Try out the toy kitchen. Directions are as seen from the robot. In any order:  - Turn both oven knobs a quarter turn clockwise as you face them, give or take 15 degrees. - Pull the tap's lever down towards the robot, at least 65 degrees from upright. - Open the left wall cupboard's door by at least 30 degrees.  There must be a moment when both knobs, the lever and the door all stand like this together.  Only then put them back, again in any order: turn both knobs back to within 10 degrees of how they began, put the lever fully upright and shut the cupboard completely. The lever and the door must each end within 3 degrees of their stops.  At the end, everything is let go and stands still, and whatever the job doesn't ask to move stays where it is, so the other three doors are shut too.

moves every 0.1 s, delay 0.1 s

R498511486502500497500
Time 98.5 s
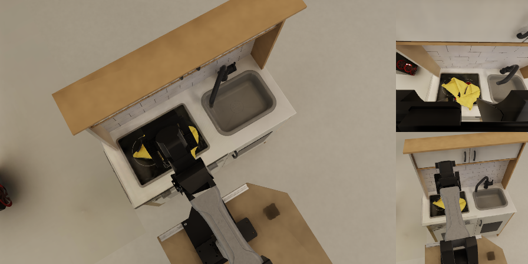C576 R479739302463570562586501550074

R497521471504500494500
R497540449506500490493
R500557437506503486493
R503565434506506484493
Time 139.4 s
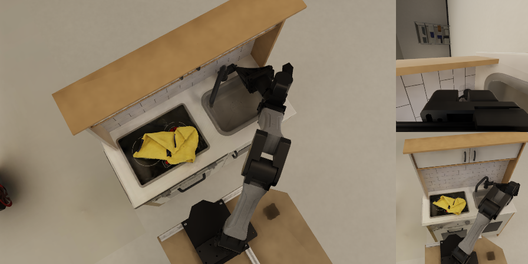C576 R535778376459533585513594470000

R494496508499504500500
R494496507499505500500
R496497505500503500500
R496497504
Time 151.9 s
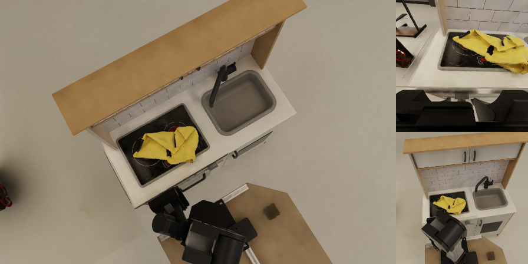C576 R473805266461558571587497550058

R495501501
R496501501
R496501501
R495501501
R495501501
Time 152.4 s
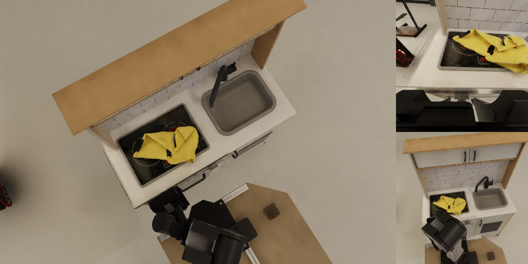C576 R473805266461559571586498550058

R495501501
R497501500
hold
hold
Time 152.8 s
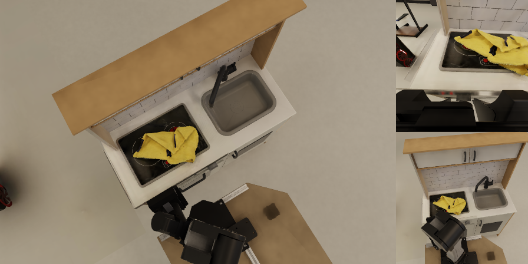C576 R472805267460559570586498551058

hold
R501501500500501500468
R501501500500501500468
R501500501505501493482
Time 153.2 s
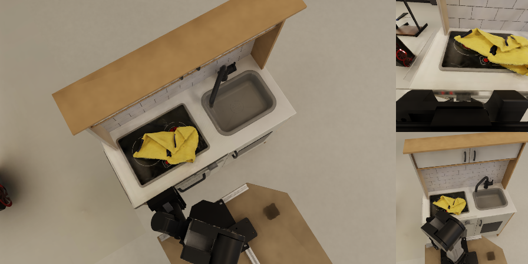C576 R472805267461559570586498550039

R500500499508500486492
R501499501515500474492
R502499502521500467492
R502498503524500464490
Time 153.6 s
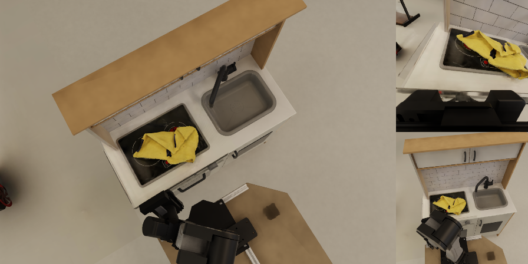C576 R472805267473558577584475549034

R502497503524500464490
R501497502519500472490
R500498501516500479490
R500499500509499489490
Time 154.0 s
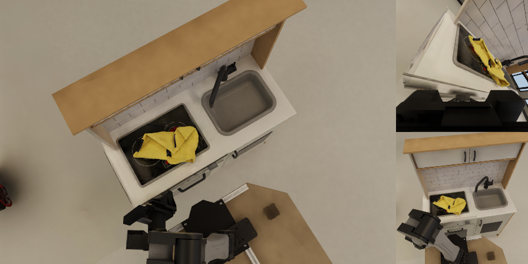C576 R473805267494546589564434538034

R499499500506499495490
R499499500502500499525
R499499500502500500525
R498501498499500506518
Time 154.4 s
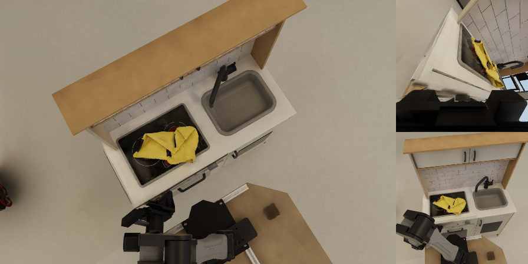C576 R472805267497541591559427535050

R498502497496499510500
R501502496491500518500
R505500496486499522500
R505499497482499526500
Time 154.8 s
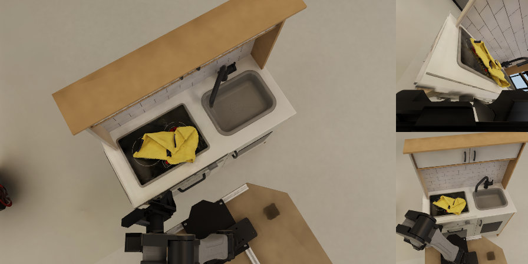C576 R471806267490544589569439538058

R505500497480498527500
R505502496480497526500
R504503496480497526500
R502503496484496521500
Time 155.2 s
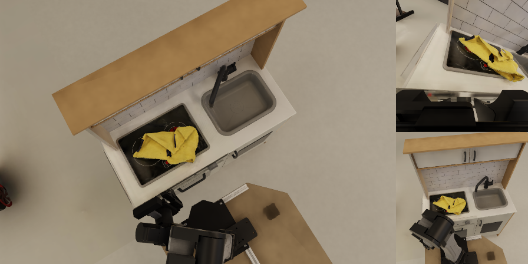C576 R471805267474555580585473546058

R501502495487496517500
R501501495492497510491
R502500496495497506491
R503500496497498503476
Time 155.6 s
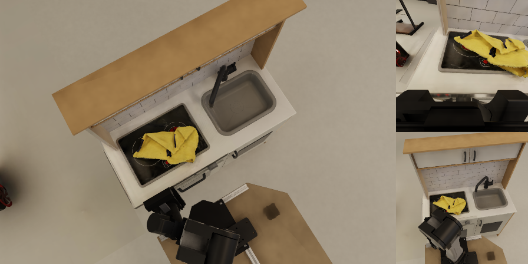C576 R471805268464559573587493549049

R504500497498498501478
R503499497503499495488
R502499496507498488492
R503498498514499476492
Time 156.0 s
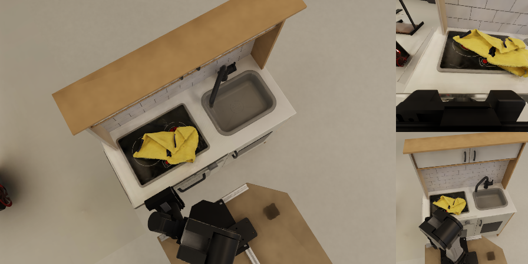C576 R472805268465559573587491549034

R503498498519499468492
R504497499523499464490
R503496499523499464490
R503496499520499472490
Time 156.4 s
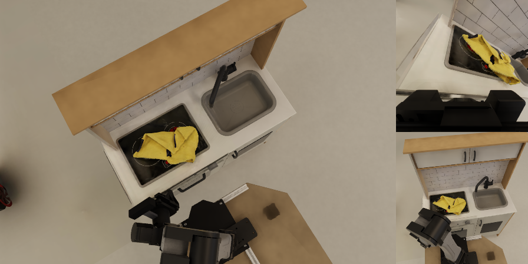C576 R472805268487553584575450543034

R501497498516499480490
R501498497509498490490
R500498497505498496490
R500499497502499499525
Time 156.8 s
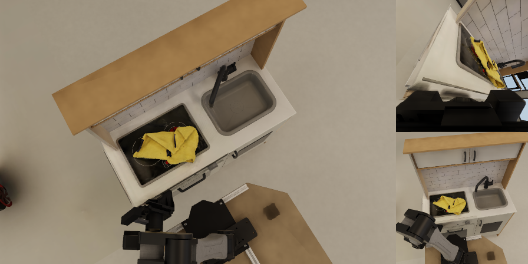C576 R472805268498542591560428535034

R500499497502499500525
R500499497502499501518
R499499498
hold
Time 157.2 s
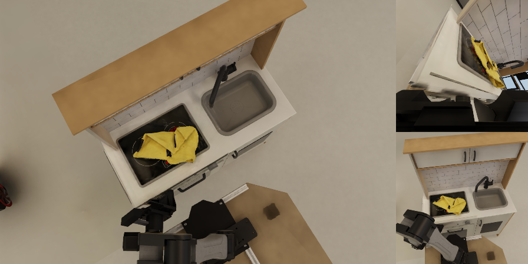C576 R472805268497541591559427535059

hold
hold
hold
R497494494497500505500
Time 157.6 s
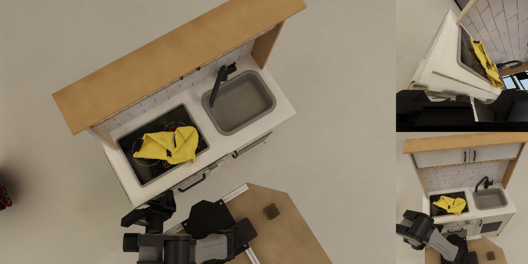C576 R472805267497540592560427534059

R492488489494500510500
R487475481488501519500
R483466475482503527500
R489460479477503534504
